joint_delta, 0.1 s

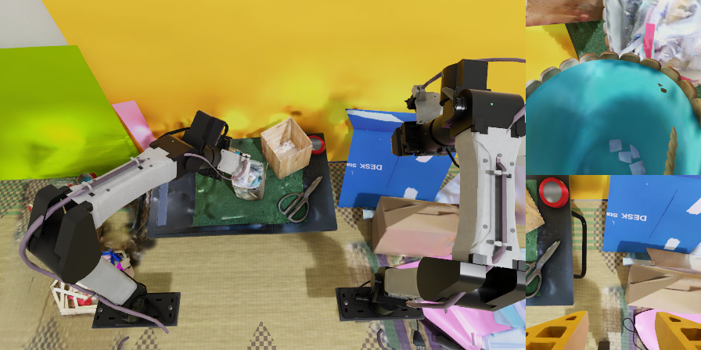R joints -11 76 98 -85 -4 -10, 268 -351 492, 47 -2 -88, 0 -100 2, 43. L joints -35 92 71 -32 -7 79, 362 87 347, 58 -24 -78, -73 27 -62, 61. Camera -153 -20 1021, 56 0 -83, -2 -100 -1

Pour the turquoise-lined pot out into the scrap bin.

R500500500500500500501 L476535538492415521493
